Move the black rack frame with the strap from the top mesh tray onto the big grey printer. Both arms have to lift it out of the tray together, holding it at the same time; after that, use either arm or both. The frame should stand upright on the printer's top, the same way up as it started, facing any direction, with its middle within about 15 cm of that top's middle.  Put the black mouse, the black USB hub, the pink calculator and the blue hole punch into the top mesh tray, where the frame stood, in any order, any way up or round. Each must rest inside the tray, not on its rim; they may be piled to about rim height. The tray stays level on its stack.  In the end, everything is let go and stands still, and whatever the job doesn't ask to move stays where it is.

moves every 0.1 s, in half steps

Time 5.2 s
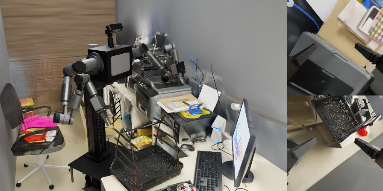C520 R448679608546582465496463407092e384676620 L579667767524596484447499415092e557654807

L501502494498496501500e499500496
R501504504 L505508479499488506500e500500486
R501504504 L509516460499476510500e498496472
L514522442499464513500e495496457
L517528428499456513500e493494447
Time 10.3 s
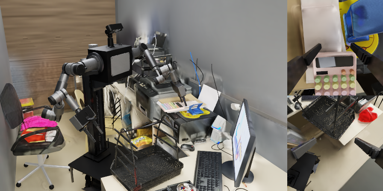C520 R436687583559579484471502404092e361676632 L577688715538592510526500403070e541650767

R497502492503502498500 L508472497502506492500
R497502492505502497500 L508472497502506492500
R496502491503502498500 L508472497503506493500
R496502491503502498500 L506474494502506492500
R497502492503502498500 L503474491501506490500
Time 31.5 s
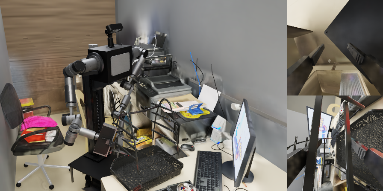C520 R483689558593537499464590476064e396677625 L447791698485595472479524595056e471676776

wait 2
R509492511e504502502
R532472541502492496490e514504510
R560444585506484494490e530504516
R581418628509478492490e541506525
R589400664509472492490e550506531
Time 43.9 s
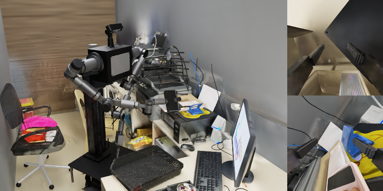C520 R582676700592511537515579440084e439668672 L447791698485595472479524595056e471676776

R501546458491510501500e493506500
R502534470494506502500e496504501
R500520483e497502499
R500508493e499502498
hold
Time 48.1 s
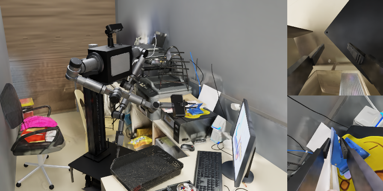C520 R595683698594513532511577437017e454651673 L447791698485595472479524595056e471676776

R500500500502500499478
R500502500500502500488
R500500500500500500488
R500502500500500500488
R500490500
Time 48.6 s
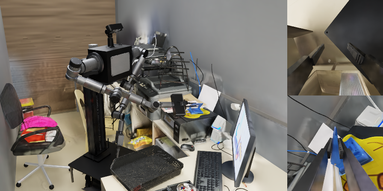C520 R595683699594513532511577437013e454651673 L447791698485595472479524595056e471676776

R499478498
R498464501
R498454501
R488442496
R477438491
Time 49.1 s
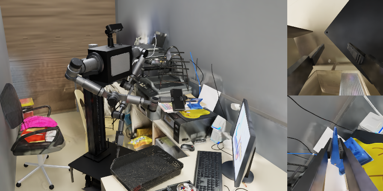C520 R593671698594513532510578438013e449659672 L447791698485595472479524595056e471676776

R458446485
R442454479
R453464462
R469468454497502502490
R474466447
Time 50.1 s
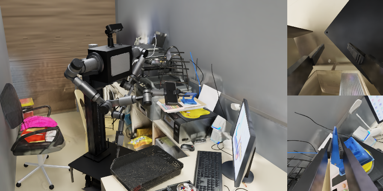C520 R579658684594517530508575435013e439669663 L447791698485595472479524595056e471676776

R498516482501500502490e499502491
R491560429498502511490e489508466
R474610358495504521490e478514435
R449642296495506525490e464518411
R418648256498508526490e447518393
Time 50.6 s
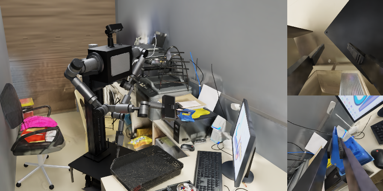C520 R571682652591531527495574433013e433672649 L447791698485595472479524595056e471676776

R385632235497508521490e434512383
R358600232498508516490e422504381
R344562243499510510490e417494387
R342524272498510501490e417486402
R357496312497508495490e425484420
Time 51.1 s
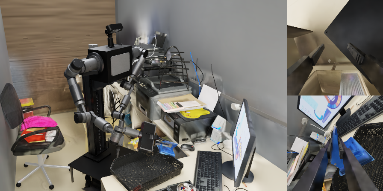C520 R533700587590540519483571431013e414672622 L447791698485595472479524595056e471676776

R386482362498506494490e441482441
R429482420498504494490e464488464
R473490470e487496487
R497496495
hold
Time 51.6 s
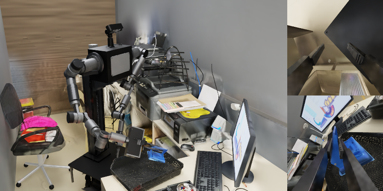C520 R521698572591538517484570431013e407670615 L447791698485595472479524595056e471676776

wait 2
R502508496e503498498
R506536491e514492496
R508562490e524488496
R508576494e528486495
R507570503e527486494
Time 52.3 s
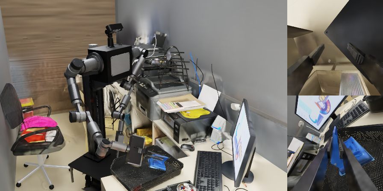C520 R522712571591538517484570431013e411667614 L447791698485595472479524595056e471676776

R505546504e517490496
R504516502e508494497
hold
hold
hold
hold
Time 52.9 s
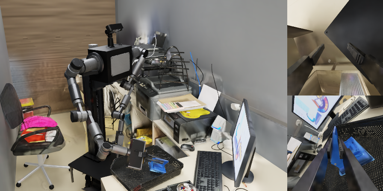C520 R522716571591538517484570431013e413666613 L447791698485595472479524595056e471676776

R500500500500500500533
R500500500500500500533
R500500500500500500525
R500500500500500500512
hold
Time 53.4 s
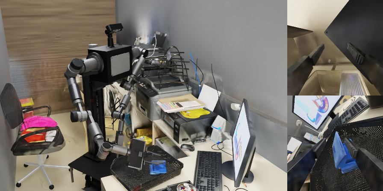C520 R523716571591537517484570431044e413667613 L447791698485595472479524595056e471676776

hold
hold
R487496499
R478492496
R475494495
R475494495
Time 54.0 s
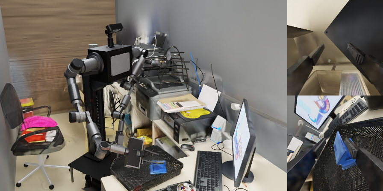C520 R519714571591537517485570431044e409668614 L447791698485595472479524595056e471676776

R473492496
R473492496
R472468495
R469446494
R469434494
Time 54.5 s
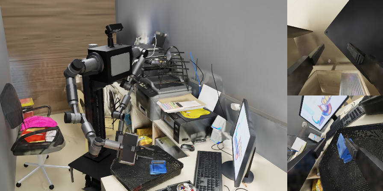C520 R512704570592536517485571431044e402670614 L447791698485595472479524595056e471676776

R472428495
R477424494
R477426494
R501444516494496502500
R525460537488494503500
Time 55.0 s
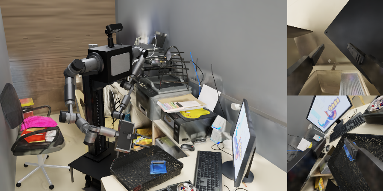C520 R509687571591538517485569429044e396670612 L447791698485595472479524595056e471676776

R533466545488494503500
R533466545487494502500
R518480527491496501500
R504494507
hold
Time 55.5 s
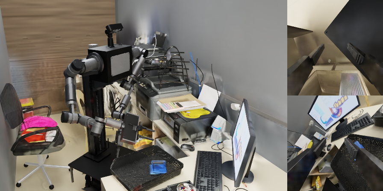C520 R514681579590540518487563424044e399671614 L447791698485595472479524595056e471676776

hold
R514520510498500501500e507504507
R551568536493498507500e528514524
R590622577481496515500e554522548
R618654621469490518500e571526570
R628660662459482518500e582524587
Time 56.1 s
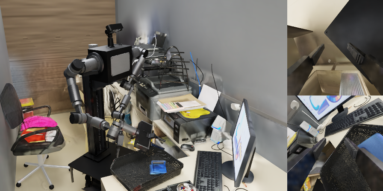C520 R534709597584553513484547413044e409675625 L447791698485595472479524595056e471676776

R627640689448476513500e582518597
R616600701443470505500e574510600
R597558690446468498500e563502590
R574526657454472492500e546498572
R544508598471482493500e526496545
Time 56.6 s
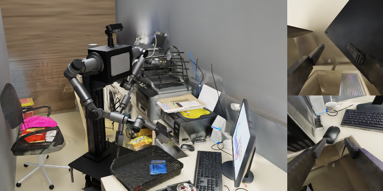C520 R559729643581559507507503400044e426677646 L447791698485595472479524595056e471676776

R516502538491494497500e509498518
R503500508
hold
hold
hold
R509508499498498501531
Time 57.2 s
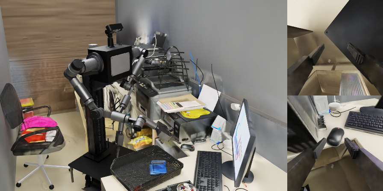C520 R560729645581559507508500400049e427676648 L447791698485595472479524595056e471676776

R516516499498498501531
R518516502500500500521
R517516503500500500508
R516514502
R514512500
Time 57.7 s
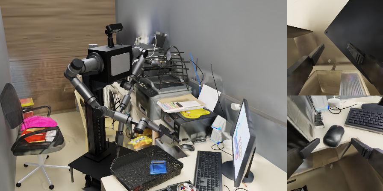C520 R564734644580559507509499400075e432673648 L447791698485595472479524595056e471676776

R511508502
R508508502
R508510502
R510508501
R508506502
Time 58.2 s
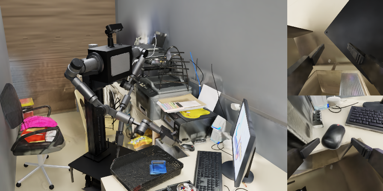C520 R567736645580559507509499400075e436671649 L447791698485595472479524595056e471676776

R508508502
R508508502
R507504503
R506504501
R504504499
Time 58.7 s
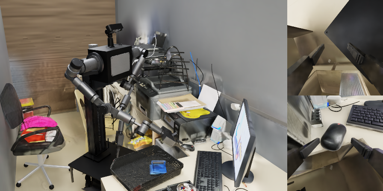C520 R568738645580559507509499400075e439669650 L447791698485595472479524595056e471676776

R506504501
R506504501
R503502501
R503502501
R503504501
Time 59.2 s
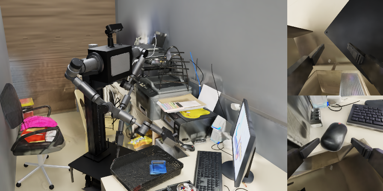C520 R569739645580559507509499400075e441667651 L447791698485595472479524595056e471676776

R504502502
R504504502
R504504499
R504502499
R503502501
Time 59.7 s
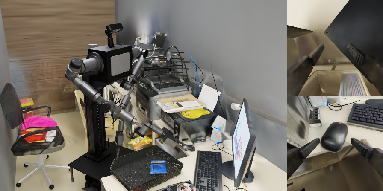C520 R570740645580559507509499400075e443665651 L447791698485595472479524595056e471676776

R503504501
R504502502
hold
hold
hold
hold
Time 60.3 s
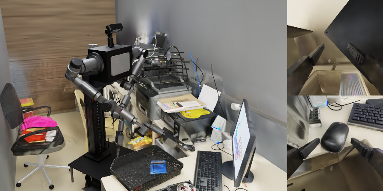C520 R571740645580559507509499400075e445664652 L447791698485595472479524595056e471676776

R500500500500500500460
R500502500500500500460
R500500500500500500460
R500500500500500500460
R500500500500500500460
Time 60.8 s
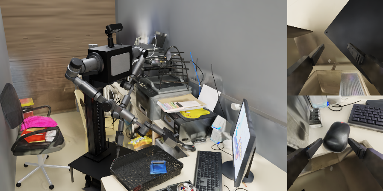C520 R571740645581559507509499400061e444664652 L447791698485595472479524595056e471676776

R500500500500500500460
R493484500
R487466499
R472458495
R463450496
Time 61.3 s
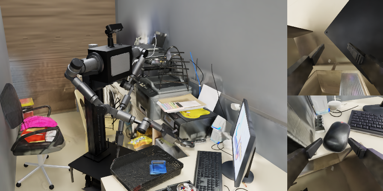C520 R568731646581558507509501400061e436671648 L447791698485595472479524595056e471676776

R457446493
R454444492
R471468493
R492494496
hold
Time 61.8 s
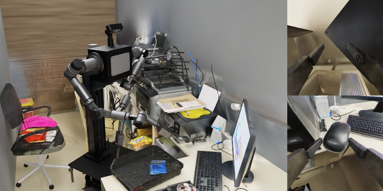C520 R561723645580559507509500400062e427676646 L447791698485595472479524595056e471676776

hold
hold
R494498494501502502490e495502496
R478492474504504502490e485506488
R457486450504508507490e470510477
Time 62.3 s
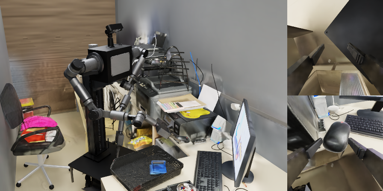C520 R558722641580560507507502400062e424677644 L447791698485595472479524595056e471676776

R433482425508514512490e458512466
R413476407504518514490e449512460
R394474393502522518490e439510456
R381470387501526519490e437508456
R373468390500530517490e433506458
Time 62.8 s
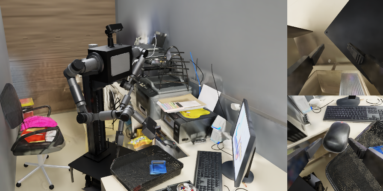C520 R532714616571570494486505401062e411679634 L447791698485595472479524595056e471676776

R374470402496530515490e436502461
R385472416495526513490e444500467
R410476438495520511490e460498476
R445484462497514507490e476498485
R478494486498506504490e491498494
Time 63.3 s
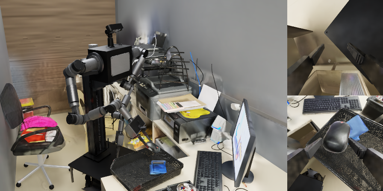C520 R509708600561577479468500405062e399679628 L447791698485595472479524595056e471676776

R496500498
hold
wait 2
R504526499e493504504
R514582496502500499490e483510518
R511626495e476516528
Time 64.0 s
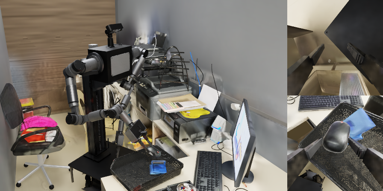C520 R511719598561576479467500406062e398680629 L447791698485595472479524595056e471676776

R502610499e481514525
R498550501e491506511
R500508500
hold
hold
hold
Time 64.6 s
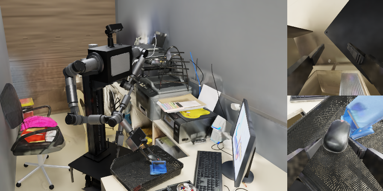C520 R511729598562576479468500405062e396682632 L447791698485595472479524595056e471676776

R498500501500500500518
R500500500500500500518
R500500500498500501515
hold
hold
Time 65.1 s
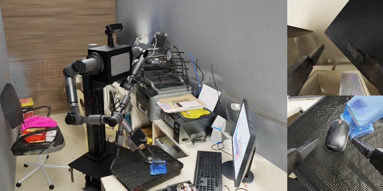C520 R510730598561577479467499406079e395682632 L447791698485595472479524595056e471676776

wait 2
R491484504
R480466506
R480460509
R480460506
R482448505
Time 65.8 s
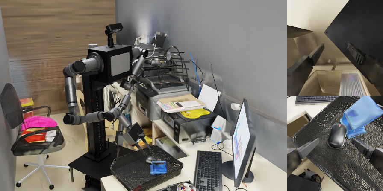C520 R506720600561577478468499405079e393681630 L447791698485595472479524595056e471676776

R482434505
R484428506
R486426504
R511440517499492498500
R536458531499484498500
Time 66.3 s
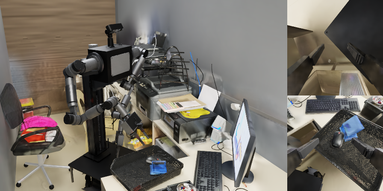C520 R505703603562576480471499404079e397679626 L447791698485595472479524595056e471676776

R543464539500482500500
R543464539502484499500
R524478522502492499500
R507492507
hold
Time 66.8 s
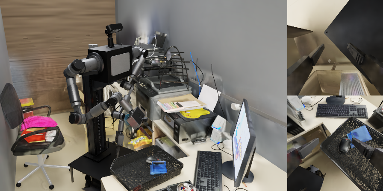C520 R512698609564576487480500402079e404677625 L447791698485595472479524595056e471676776

hold
hold
L504500499e501500502
L516498499499498496500e501502504
L532498498499496488500e498504508
L548496499499494484500e498506511
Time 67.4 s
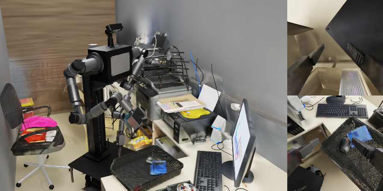C520 R512698609564576487480500402079e404677625 L452791697491595471478526594056e471676777

L564488495498492479500e498508518
L579482495497488473500e495510521
L592472494493486468500e495510525
L602460494491482465500e495512528
L608444492488478465500e493510529
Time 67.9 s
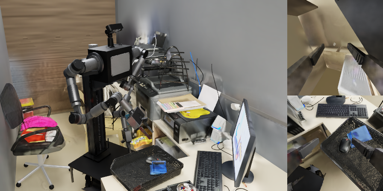C520 R512698609564576487480500402079e404677625 L476782695521592466473539588056e470679784

L614426491483476461500e492510532
L615410492479472458500e492510532
L613392496475470459500e493510533
L608374502469470461500e493510536
L598362509464470461500e492510539
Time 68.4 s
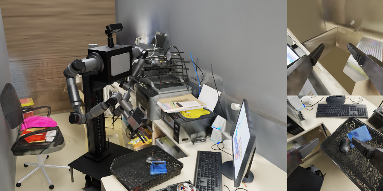C520 R512698609564576487480500402079e404677625 L506754694562567459471568567056e468682792

L589354517462470461500e492508534
L576348526458470463500e492506532
L561348534458472466500e492506532
L547352541458476470500e493504529
L535362544459478472500e495504528
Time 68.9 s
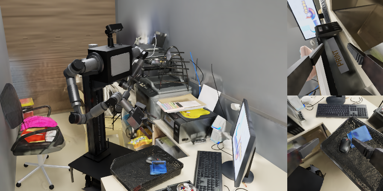C520 R512698609564576487480500402079e404677625 L523714702588526460484595527056e466683801

L524378547462480475500e494502523
L515394543467486479500e496502522
L508416538473490485500e496502519
L506440530481492489500e496500512
L502466518488494493500e499500506
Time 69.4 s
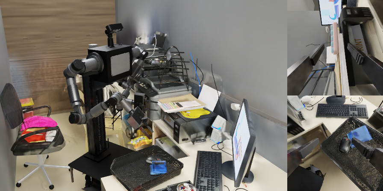C520 R512698609564576487480500402079e404677625 L526691712594503467497600501056e465684805

L500488507e501500502
hold
hold
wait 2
L522502493e512504497
L562502478e533508485
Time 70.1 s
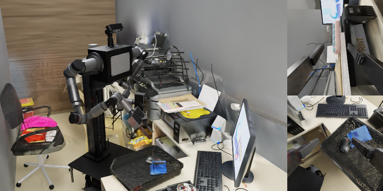C520 R512698609564576487480500402079e404677625 L530691711595502468497600500056e466684805

L570500475e537508483
L537498487e519504492
L508498497
hold
hold
hold
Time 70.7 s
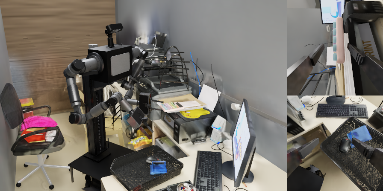C520 R512698609564576487480500402079e404677625 L537690709595502468498600500056e471685803

L500500500502500499460
L500500500502500499460
L500500500500500500460
L500500500500500500467
L500500500500500500480
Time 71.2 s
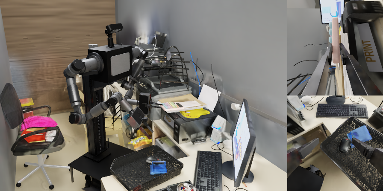C520 R512698609564576487480500402079e404677625 L537690709595502468498600500015e470685803

L500500500500500500486
L500500500500500500485
L500500500500500500485
L501486497
L499470496
L492460477500506500490e463488496
L485454457500512500490e456484491
